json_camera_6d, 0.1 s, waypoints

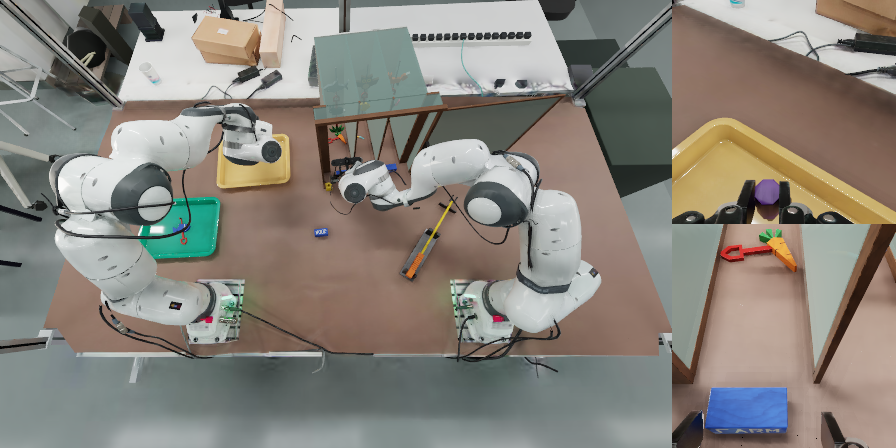R 43 -221 1154, -6 -34 94, 99 -13 1, 80. L -371 -355 1092, -49 -36 80, 76 -62 18, 17. Camera 1051, -2 -32 -95
{"right": {"position": [0.043, -0.221, 1.154], "rotation": [-0.117, -0.930, -0.348, 0.991, -0.130, 0.013], "gripper": 0.080}, "left": {"position": [-0.371, -0.355, 1.092], "rotation": [-0.430, -0.694, -0.578, 0.761, -0.623, 0.181], "gripper": 0.017}}

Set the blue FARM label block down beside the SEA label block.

{"right": {"position": [0.032, -0.224, 1.164], "rotation": [-0.100, -0.929, -0.357, 0.993, -0.116, 0.022], "gripper": 0.079}, "left": {"position": [-0.371, -0.355, 1.093], "rotation": [-0.425, -0.695, -0.580, 0.762, -0.621, 0.185], "gripper": 0.000}}
